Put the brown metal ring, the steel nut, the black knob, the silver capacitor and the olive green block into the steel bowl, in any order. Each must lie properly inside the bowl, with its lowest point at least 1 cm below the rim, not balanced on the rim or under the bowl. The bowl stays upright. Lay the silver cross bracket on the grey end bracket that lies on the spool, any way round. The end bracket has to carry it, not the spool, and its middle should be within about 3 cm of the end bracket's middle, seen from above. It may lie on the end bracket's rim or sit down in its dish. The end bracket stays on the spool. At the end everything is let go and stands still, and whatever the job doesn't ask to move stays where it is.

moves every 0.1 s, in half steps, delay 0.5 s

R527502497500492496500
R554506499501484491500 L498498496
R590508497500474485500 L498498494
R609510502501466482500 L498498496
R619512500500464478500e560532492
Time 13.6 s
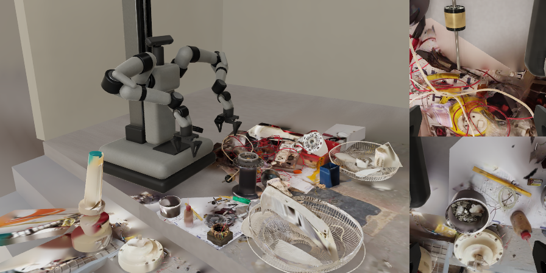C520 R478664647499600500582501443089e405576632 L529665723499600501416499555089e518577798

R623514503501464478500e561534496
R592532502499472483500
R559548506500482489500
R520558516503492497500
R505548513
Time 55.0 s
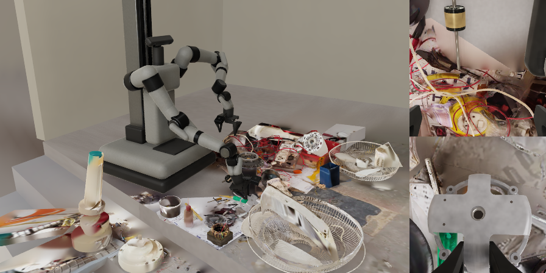C520 R548716639539592506454526415019e467633673 L529665723499600501416499555089e518577798

hold
R497504499
R497504499
R497502497
R498500496
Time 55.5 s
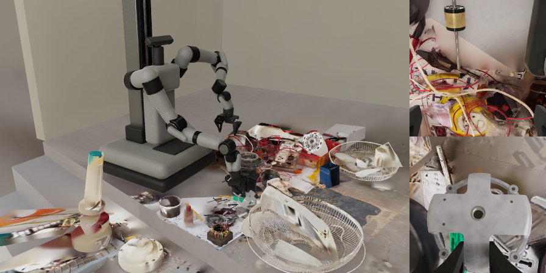C520 R547713642538592509453527416019e465638676 L529665723499600501416499555089e518577798

hold
hold
hold
R496470502496492495490
R491442504494486492490
R482414508495478487490
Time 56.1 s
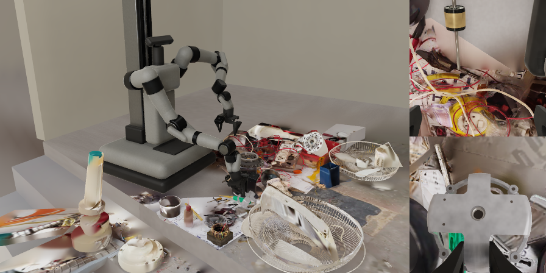C520 R546713642538592509453527416019e464638676 L529665723499600501416499555089e518577798

R472402510494474485490
R467390510491470484490
R467384510490468482490
R478384529489464479490
R486388549486460478490
R503422590487458479490
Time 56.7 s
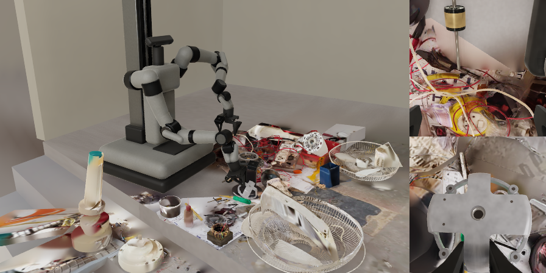C520 R545698643544589509466526410019e456643674 L529665723499600501416499555089e518577798

R515450609489460479490
R525474620491464478490
R527484616491466480490
R520518578492478486490e492500501
R513542540494488492490
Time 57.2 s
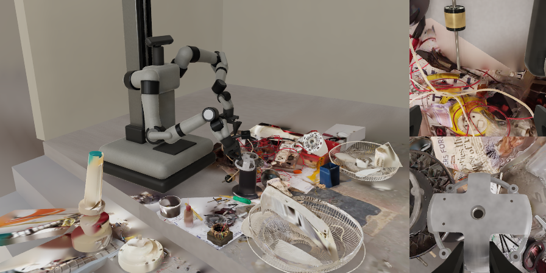C520 R541668652556581517501520402019e442644662 L529665723499600501416499555089e518577798

R503548507
R499534503
R500520500
R502514499
R500508500
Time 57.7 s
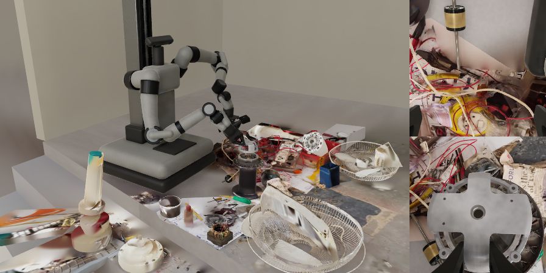C520 R547664679563573528531510406019e439644662 L529665723499600501416499555089e518577798

R500504500
hold
hold
R500502500499502498520
R500502500499500498520
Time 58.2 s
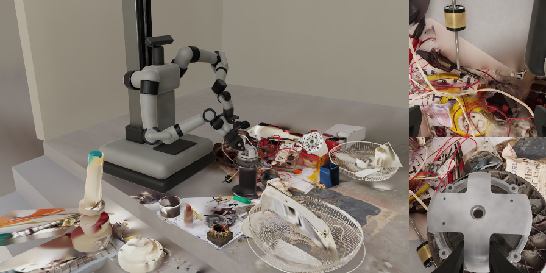C520 R547671679562573529532510406019e437645662 L529665723499600501416499555089e518577798

R501500502500500500518
hold
hold
hold
hold
R484480494
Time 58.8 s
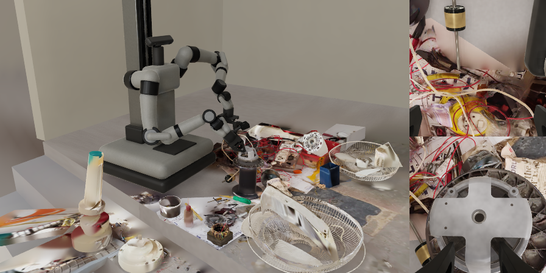C520 R547671679563573528532509406036e437646662 L529665723499600501416499555089e518577798

R470458486
R456468458499512498500
R444494430497522499500
R436542410496536502500
R438566398496542502500
R470590404496542500507e453532544
R502602412495540498507
